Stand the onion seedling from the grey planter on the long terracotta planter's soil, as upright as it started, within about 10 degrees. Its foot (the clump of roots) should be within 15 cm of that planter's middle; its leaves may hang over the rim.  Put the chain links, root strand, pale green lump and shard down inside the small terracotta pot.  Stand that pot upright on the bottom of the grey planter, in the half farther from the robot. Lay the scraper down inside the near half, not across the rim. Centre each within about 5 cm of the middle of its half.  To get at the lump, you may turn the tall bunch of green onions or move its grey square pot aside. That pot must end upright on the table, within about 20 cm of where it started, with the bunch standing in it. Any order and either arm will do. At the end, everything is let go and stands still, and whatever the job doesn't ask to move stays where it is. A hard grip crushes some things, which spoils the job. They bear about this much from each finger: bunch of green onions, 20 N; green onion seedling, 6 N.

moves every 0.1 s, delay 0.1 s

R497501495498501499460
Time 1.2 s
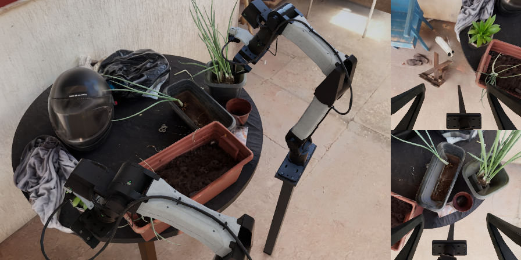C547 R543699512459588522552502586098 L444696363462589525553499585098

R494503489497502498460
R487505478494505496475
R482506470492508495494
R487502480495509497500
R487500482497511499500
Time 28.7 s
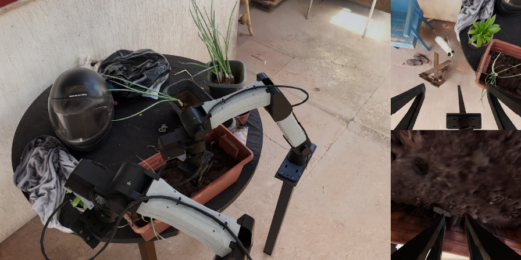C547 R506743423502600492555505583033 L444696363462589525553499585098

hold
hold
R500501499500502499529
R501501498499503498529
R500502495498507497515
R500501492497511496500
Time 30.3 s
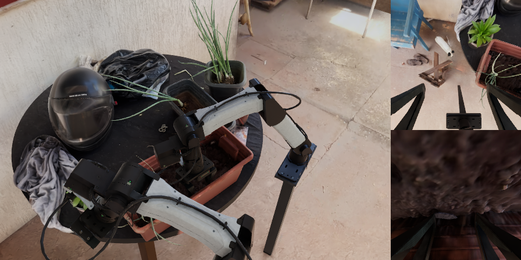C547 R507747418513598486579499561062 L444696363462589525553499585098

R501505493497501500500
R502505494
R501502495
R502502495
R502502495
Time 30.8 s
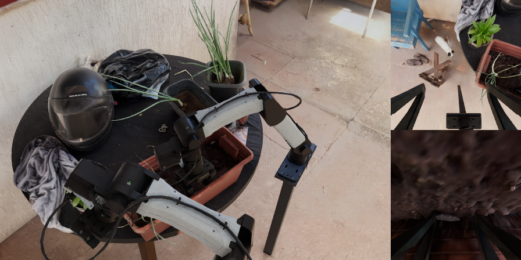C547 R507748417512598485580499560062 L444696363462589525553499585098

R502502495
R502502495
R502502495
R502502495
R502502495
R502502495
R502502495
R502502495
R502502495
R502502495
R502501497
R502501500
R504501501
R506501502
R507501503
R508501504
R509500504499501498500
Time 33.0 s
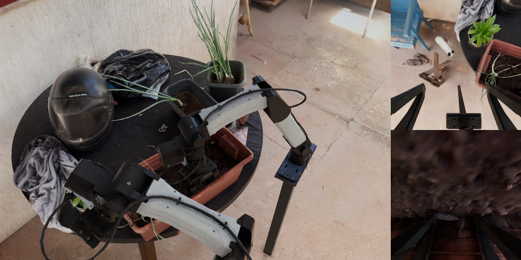C547 R509748418511598483580502560062 L444696363462589525553499585098

R505500504
R505500504
R505500504
R504500504
R503500503
R502500503
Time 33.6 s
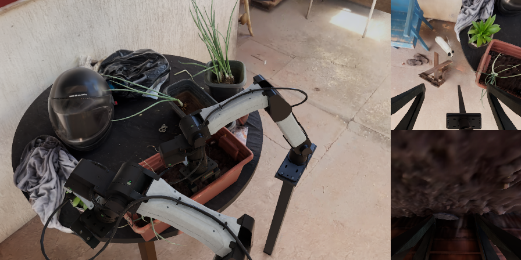C547 R510748418511598483580501560063 L444696363462589525553499585098

R502500503
R502500503
R501500502
hold
hold
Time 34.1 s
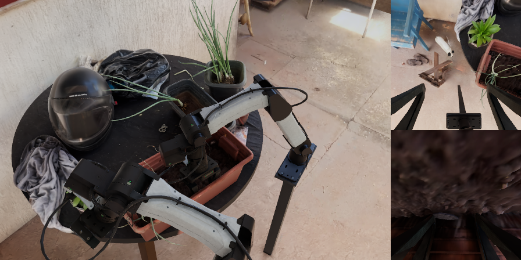C547 R510748418512598482580501560063 L444696363462589525553499585098

hold
R502500503
R503500505
R503501507
R502501508
R501501509
R499501510
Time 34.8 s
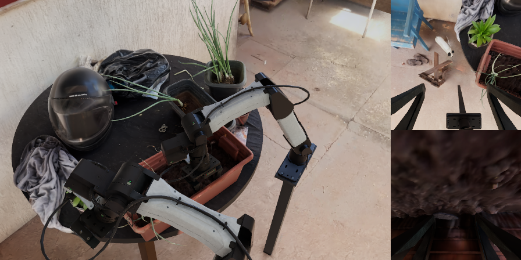C547 R513748420513597482580500560063 L444696363462589525553499585098

R498501511502500502500
R497501511503500503500
R495501512504500504500
R494501513504500504500
R493501515505500505500
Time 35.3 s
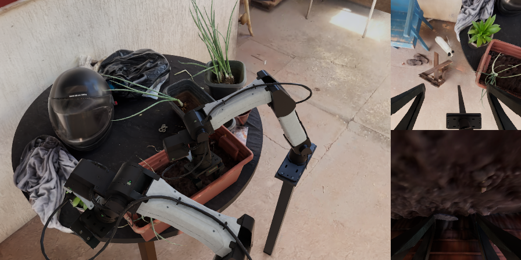C547 R514748423513597482580500560063 L444696363462589525553499585098

R492501516505500505500
R491497513505500505500
R490493510505500504500
R489490507505499505495
R487488505504498505495
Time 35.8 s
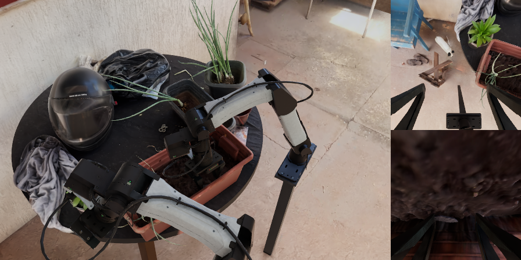C547 R515748426514598485580498560061 L444696363462589525553499585098

R483488500502494508494
R481488495500490509494
R481489492499485510494
R481488489499482510494
R481489488500480511494
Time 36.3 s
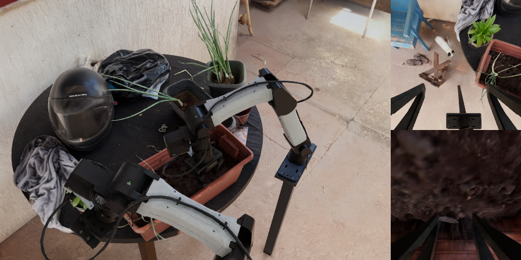C547 R513746428511599490573498568050 L444696363462589525553499585098

R482489487500479511494
R483490486499481510494
R482490487499484509495
R484491488498488508500
R486491489498492507500
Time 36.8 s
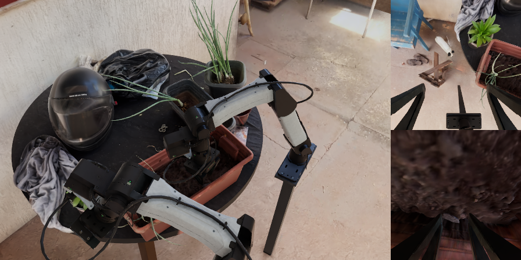C547 R512745428508599493560501580042 L444696363462589525553499585098

R487491489498495506500
R487492489498496506500
R487492488497497506500
R487492488497497506500
R490493491498498504500
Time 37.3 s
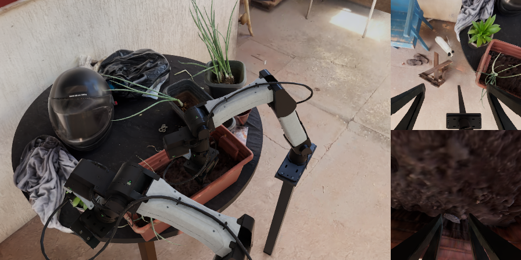C547 R510744427506600493556502583042 L444696363462589525553499585098

R493496494498499503500
R496499497
R498500498
hold
hold
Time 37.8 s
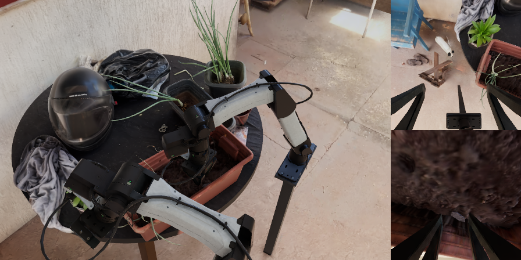C547 R508743426503600492555505583042 L444696363462589525553499585098

R500500499500499499495
R501501499500497498495
R503501499499494497500
R505502499499491495500
R507502499499487493500
R506503499498483492500
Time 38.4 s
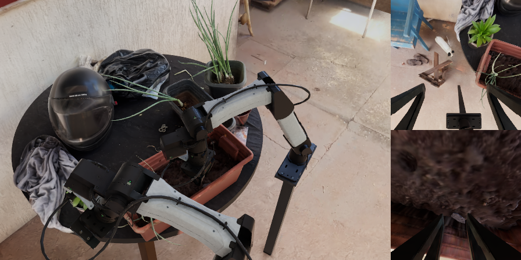C547 R508744426507600493548502588037 L444696363462589525553499585098

R506503498498482492500
R505503498497483493500
R504502499497486494500
R504502499497488495500
R504504499497492495500
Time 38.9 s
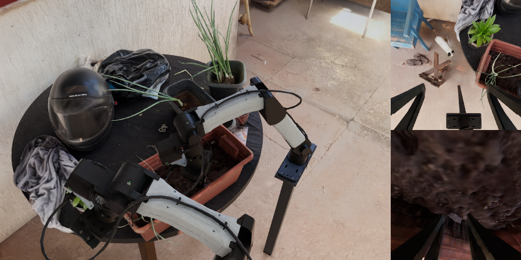C547 R510746426517598495531500595037 L444696363462589525553499585098

R504506500497496494500
R505507500497499493500
R504508500497500493500
R503504500498500495500
R503502501498501497500
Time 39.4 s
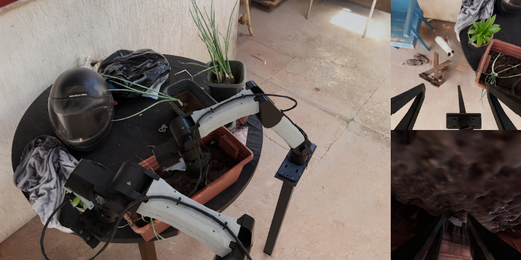C547 R510748425523597494525500597037 L444696363462589525553499585098

R503502504499501497500
R504502506
R505502508499501498500
R506502511
R508502513500502499500
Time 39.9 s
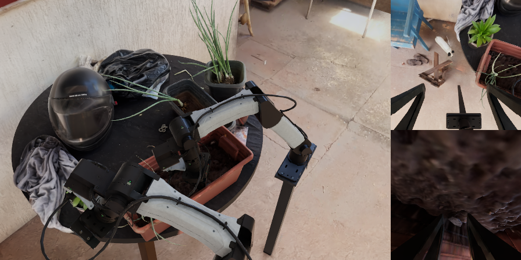C547 R510748425523597492525502597037 L444696363462589525553499585098

R509501515
R509502518502502500500
R509502519503502501500
R509502521503502501500
R508502523504502501500
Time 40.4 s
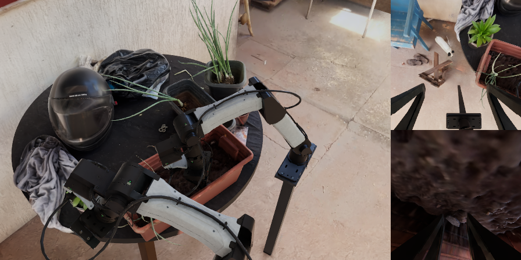C547 R511748426519598490525505597037 L444696363462589525553499585098

R507498520504502500500
R506494517504501499500
R506491513504502501495
R504489511504503503495
R504488509503505506495
